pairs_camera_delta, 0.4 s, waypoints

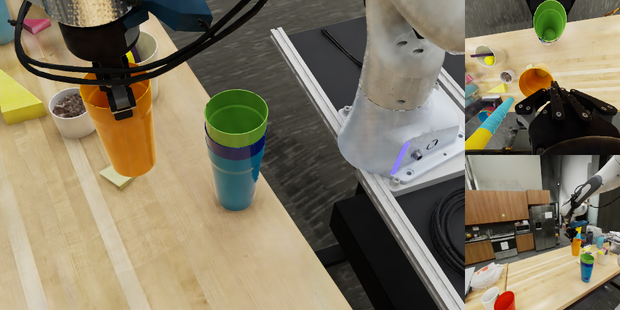R -131 -55 634, 0 56 83, 33 78 -53, 2. Camera 732, 0 -63 -77

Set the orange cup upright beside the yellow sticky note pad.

position x=-8 y=+54 z=+57 rotation rx=-0.2 ry=-1.0 rz=+0.9 grip=-2
